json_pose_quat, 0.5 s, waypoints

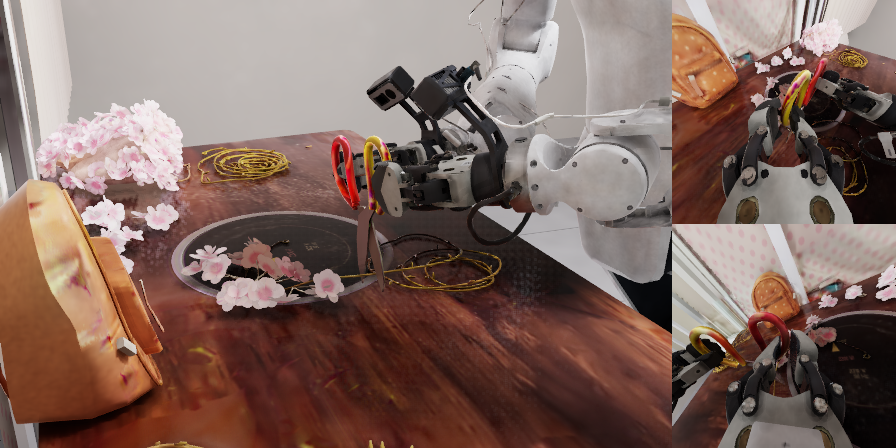R 390 -96 139, 100 8 3, 9 -88 -47, 12. L 388 29 163, 59 -78 -22, -79 -61 4, 13. Camera 747 725 438, -36 -85 -38, -92 39 0
{"right": {"position": [0.390, -0.096, 0.139], "rotation": [0.200, -0.683, 0.140, -0.689], "gripper": 0.012}, "left": {"position": [0.388, 0.029, 0.163], "rotation": [0.289, 0.706, -0.332, 0.555], "gripper": 0.013}}

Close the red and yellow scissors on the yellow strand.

{"right": {"position": [0.391, -0.084, 0.149], "rotation": [0.126, -0.697, 0.067, -0.703], "gripper": 0.000}, "left": {"position": [0.390, 0.013, 0.168], "rotation": [0.212, 0.738, -0.386, 0.511], "gripper": 0.000}}
